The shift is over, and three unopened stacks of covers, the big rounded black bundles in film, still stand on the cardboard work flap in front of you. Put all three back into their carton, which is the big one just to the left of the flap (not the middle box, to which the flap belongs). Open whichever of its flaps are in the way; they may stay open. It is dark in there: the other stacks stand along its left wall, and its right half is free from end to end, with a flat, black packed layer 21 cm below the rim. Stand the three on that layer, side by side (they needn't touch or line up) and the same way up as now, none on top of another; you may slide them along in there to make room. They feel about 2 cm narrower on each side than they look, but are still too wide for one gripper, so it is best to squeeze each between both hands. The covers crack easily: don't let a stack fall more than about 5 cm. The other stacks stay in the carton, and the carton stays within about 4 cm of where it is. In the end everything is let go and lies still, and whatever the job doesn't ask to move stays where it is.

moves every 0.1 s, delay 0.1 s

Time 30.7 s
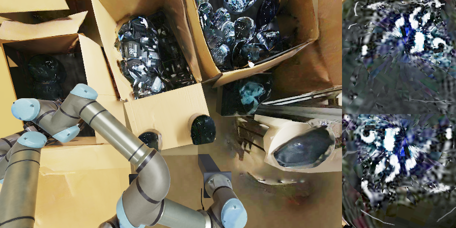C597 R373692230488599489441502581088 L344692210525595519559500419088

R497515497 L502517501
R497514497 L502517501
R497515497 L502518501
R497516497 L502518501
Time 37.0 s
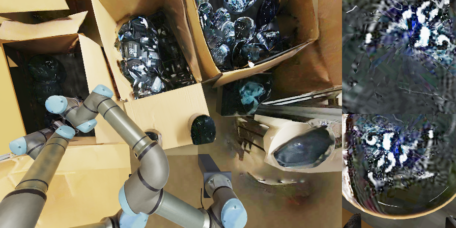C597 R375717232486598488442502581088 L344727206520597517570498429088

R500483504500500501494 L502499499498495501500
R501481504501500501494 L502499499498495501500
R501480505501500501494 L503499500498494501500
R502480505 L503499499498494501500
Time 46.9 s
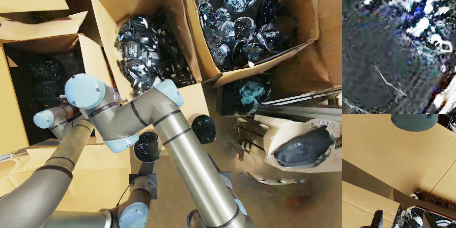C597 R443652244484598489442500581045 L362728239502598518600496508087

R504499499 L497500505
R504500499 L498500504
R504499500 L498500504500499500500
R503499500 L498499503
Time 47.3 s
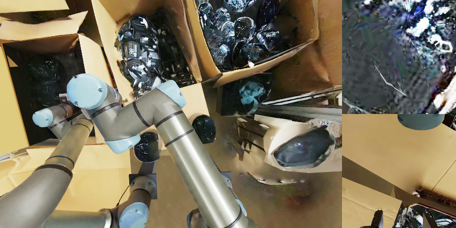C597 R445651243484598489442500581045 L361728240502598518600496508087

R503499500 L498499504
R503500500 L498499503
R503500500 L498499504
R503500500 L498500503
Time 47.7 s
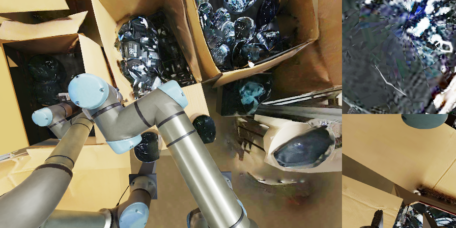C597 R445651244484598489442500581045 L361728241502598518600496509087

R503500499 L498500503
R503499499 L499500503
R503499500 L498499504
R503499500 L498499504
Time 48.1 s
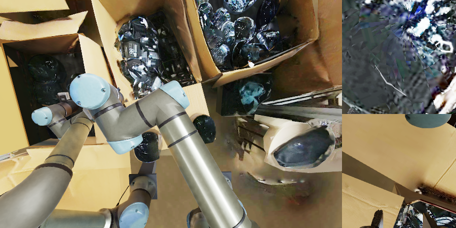C597 R446651244484598489442500581045 L361728242502598518600496509087

R503500500 L498499504
R502500499 L499500502
hold
hold
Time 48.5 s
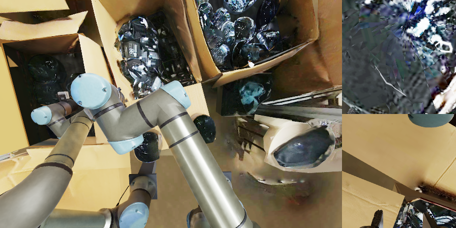C597 R447650244484598489442500581045 L360728243502598518600496509087

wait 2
R506499497500502500500 L499499503
R511498495500504500500 L499499505
R515496494500506500500 L499500506501499500500
R510497496500505500500 L499501504
R510497496500505500500 L499500505
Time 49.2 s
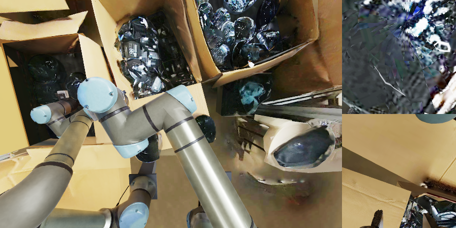C597 R451650242484598489446500584045 L360728244502598519599496510087

R511497495500506501500 L499500506
R515496494500507501500 L499500506
R514496494500506501500 L499500506
R513496494501506500500 L499500506
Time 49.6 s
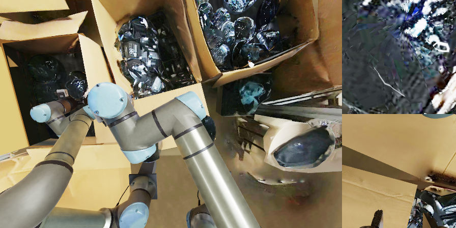C597 R455648240482598491452500588045 L359728246502598519599496510087

R513496493501506500500 L499500506
R514496493501507500500 L499501506
R514496494500506501500 L499500506
R514496494500506501500 L499500506
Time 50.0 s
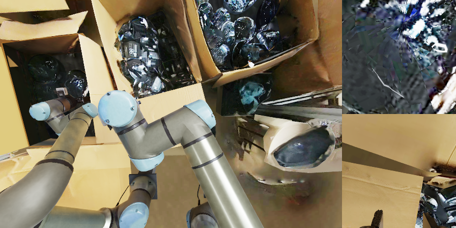C597 R461647238481598493459499591045 L359728249502598519599496510087

R513496493500506501500 L499500506
R513496493500507500500 L499501506
R513496493500507500500 L499501506
R513496494500506501500 L499500506
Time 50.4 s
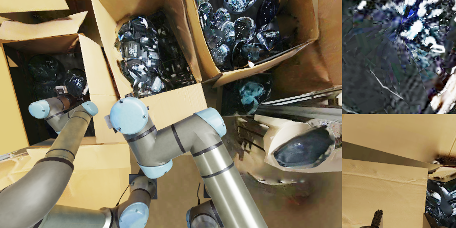C597 R465645235480598494466499594045 L358728251502598519599496510087

R514496493501506501500 L499500506
R513496493501506501500 L499500506
R513496493501507500500 L499500506
R513496493500507500500 L499500507
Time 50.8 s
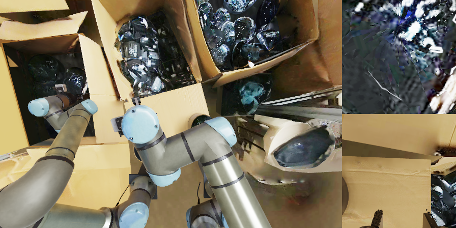C597 R470644232479598497474498596045 L358728253502598519599496510087

R514496493500507500500 L499500507
R514496493500507501500 L499501506
R513496493501506501500 L499500506
R513496493501506501500 L499500506
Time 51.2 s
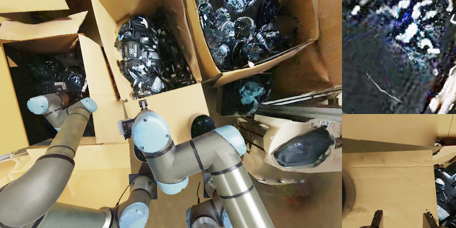C597 R476642230478598499482497598045 L357728256502598519599496510087

R513496492500507500500 L499500507
R514496493500507500500 L499501506501500500500
R513496492500507500500 L499501506
R513496493501507500500 L499500507
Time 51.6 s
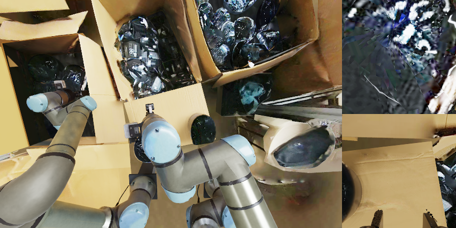C597 R480641227478598501490497599045 L357728258502598520599496510087

R513496492501507501500 L498500507
R513496492501507501500 L499500507
R512496492500507501500 L499500506
R512496493500507500500 L499500507
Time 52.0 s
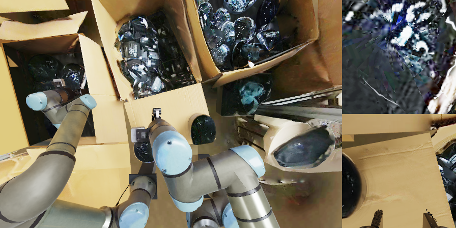C597 R485639224477597504499496600045 L356728261502598520599496510087

R513496493500507500500 L499500507
R514496492500507500500 L499501507
R513496492501507500500 L499501507
R513496492501507500500 L498501507
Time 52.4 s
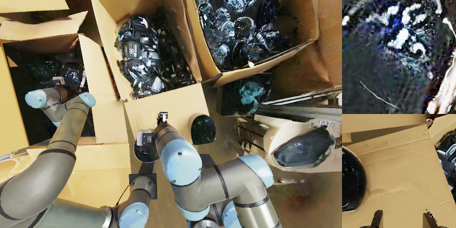C597 R490638221478597506508496600045 L356728263502598520599496510087

R513496492501507500500 L498500507
R513495492500508501500 L499500507
R512496492500508501500 L499500507
R512496491500508500500 L499498503501501500500
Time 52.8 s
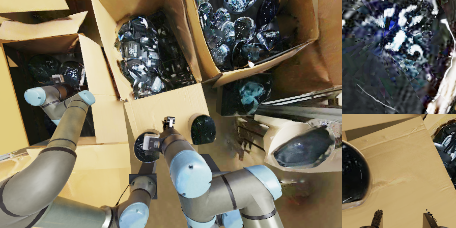C597 R495636218478597509517495598045 L355728266502598520599496510087

R512497491501507500500 L499495499501502500500
R513496491501507500500 L500493497
R513496492501508501500 L499491497500502500500
R513496492500508500500 L499492497500502500500
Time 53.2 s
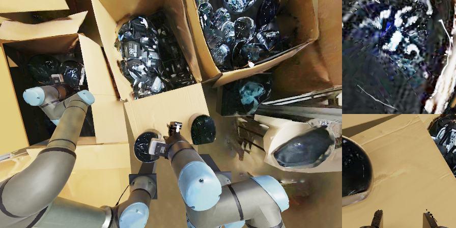C597 R499635215478597512526494596045 L355727266502598521600496508087

R513498491500508500500 L499489496501504500500
R513499491500508500500 L499487495501505500500
R513499491501509500500 L499485494501505500500
R514498492501509500500 L499485494501505500500
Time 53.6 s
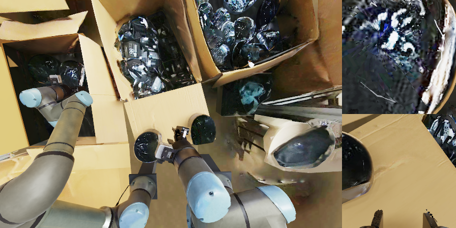C597 R504634212480597514536494593045 L355723265503598522600496503087

R514498491501508500500 L500485494501504500500
R510499493500506500500 L500489495501504500500
R509501493500506500500 L500488496501504500494
R510502493500508500500 L499486497501506500494
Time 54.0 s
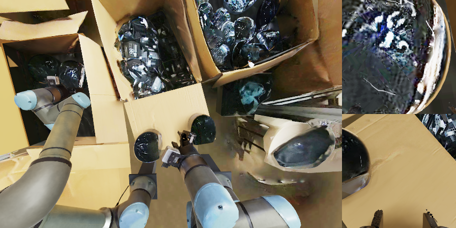C597 R509633209481597517544493589045 L355719263504597523600497497087

R514502491501509500500 L499482497501506500494
R514502491501509500500 L499482497500507499500
R513502491501509500500 L499482497500507499500
R508501494500506501500 L499487498500505500500
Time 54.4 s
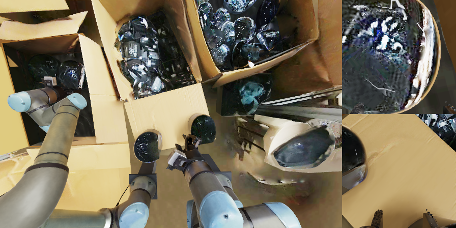C597 R513634206483597520554492584045 L355714262506597523599496489082

R508501494500506500500 L499487498501504500500
R509502494500507500500 L499486497501505500500
R512502491501509500500 L500482497501507500500
R513502492501509500500 L499482497501507500500
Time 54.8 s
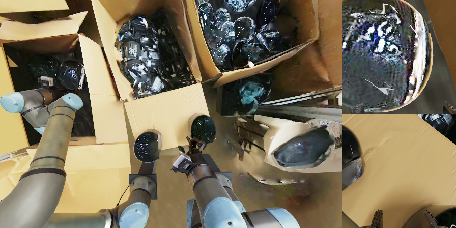C597 R517634203485596522561492579045 L355709262508597523598496483082

R513502491501509500500 L499482497501506500500
R508502495500506500500 L499488497501504500500
R507501495500506500500 L499487498501504500493
R508501494500507500500 L500487497501505500493
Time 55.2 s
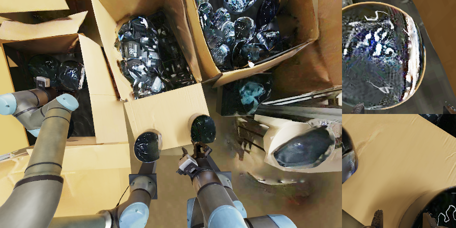C597 R521634201487596524568491573045 L355704261509597523597496476082

R512502492501509500500 L499482497501507499493
R512502492501509500500 L499481498501507500500
R512502492501509500500 L499482497501507500500
R511502492501509500500 L499482497501507500500
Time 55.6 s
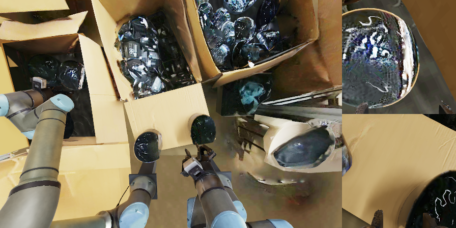C597 R525635198490596526575490565045 L355699260512596523595496468075

R511503492500509500500 L499482497501507499500
R511502493500509500500 L499481498501507499500
R512502493500509499500 L499481498501507500500
R511502493501509499500 L499482497501507500500
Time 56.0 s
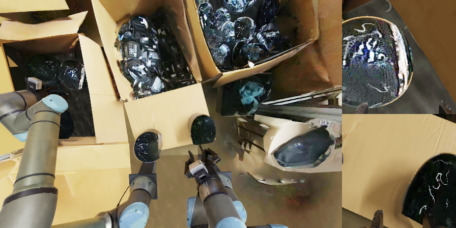C597 R529635195493596528582490556045 L355693259515596523591496459075

R511502493501509500500 L498482497501507500492
R510502493501509500500 L499481497501506500492
R511502494500509500500 L499481498501507500492
R510503494500509499500 L499481498501507500500
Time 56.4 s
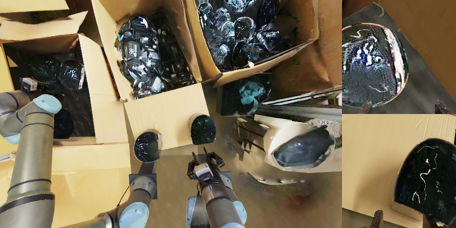C597 R533636193497595530589488545045 L355686258517596523587496451067

R510502494500509500500 L498482498501507499500
R507502496500506500500 L499488498500504500500
R506501496500505500500 L499489498500504500500
R506502497500505500500 L500488498500504500500
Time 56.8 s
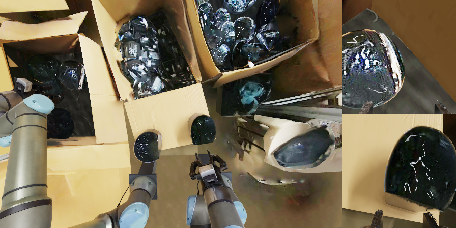C597 R536637191500595530592488538045 L354682258519596522584496445067

R507502496501507500500 L500485498501505499500
R507502497501507500500 L499486498501504499500
R506501496500506499500 L499488499501504500500
R506501497500505499500 L499489499501504500500
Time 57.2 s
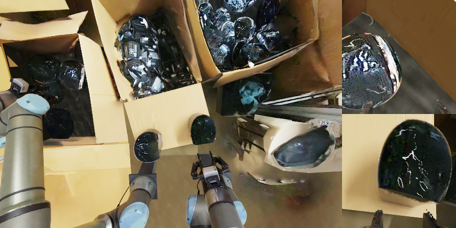C597 R538637190502595531594488530045 L354678257521596521580496441067

R505501497500504500500 L499490499501504500500
R504500498501504500500 L499490499501503500500
R503500498500503500500 L499492499
R503501498500503500500 L499492499500502500494
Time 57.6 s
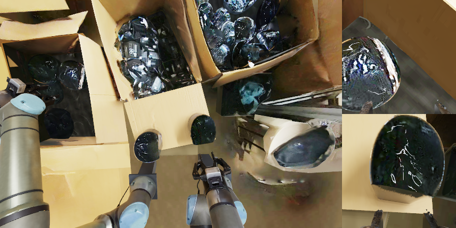C597 R540637189505595531596487525045 L354675257522595521578496437067

R503501499500503500500 L499493498500502500494
R503501499500503500500 L499493499500502500494
R503501499 L500494499501502500500
R502501499500502500500 L500495499
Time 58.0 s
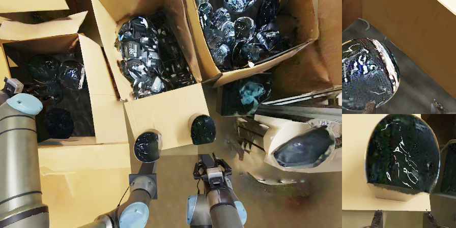C597 R541637188506595531597487522045 L354674257522595520576496435060

R502501499 L500494499
R502501499500503500500 L499495498500501500500
R502501499 L499494499
R502501499 L499495499500502500500
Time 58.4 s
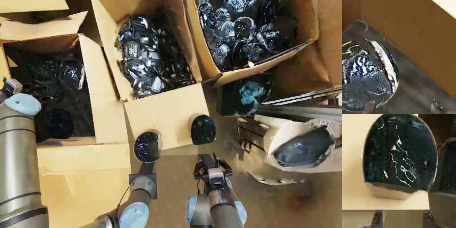C597 R542637188507595531597487520045 L354672256523595520575496434060

R501501499500501500500 L500495499
R501501499 L499495499
R501501499500502500500 L499495499500501500500
R502500499 L499495499
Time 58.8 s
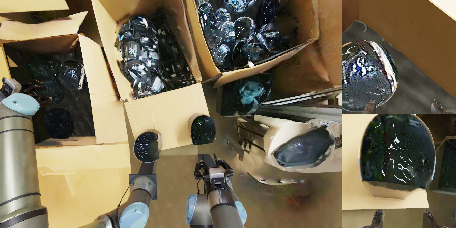C597 R543638188507595531597487518045 L354671256523595520574496433060

R502500499500502500500 L500495499501502500500
R502501499500502500500 L500495499
L499495499
R501501500 L499496499
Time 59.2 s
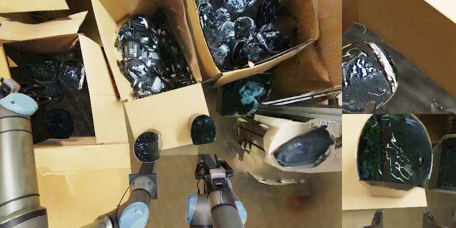C597 R543638187508595531598487516045 L354670256523595520573497431060

L500497499
L500497500
L500497499
L500498499
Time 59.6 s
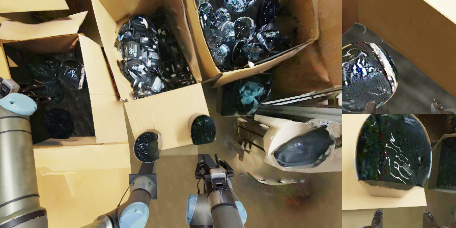C597 R544638187508595531598487515045 L354670256523595520573497431060

hold
hold
hold
L506499503500503499500
L524497512500509499500
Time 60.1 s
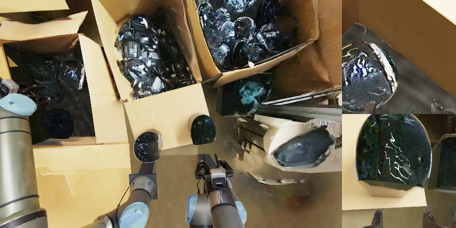C597 R544638187508595531598487515045 L354669256523595520573497431060

L550493526500517499500
L580489537500526499500
L605485541500534499500
L627482540500541498500
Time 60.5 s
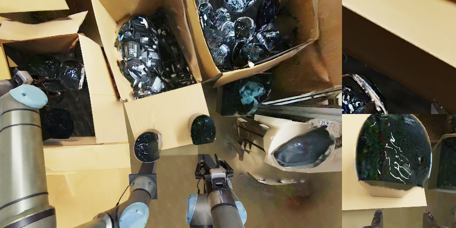C597 R544638187508595531598487515045 L375667265529595513554495416060

L645479534501546497500
L658477522501550496500
L604484511501533497500
L607484500500534497500
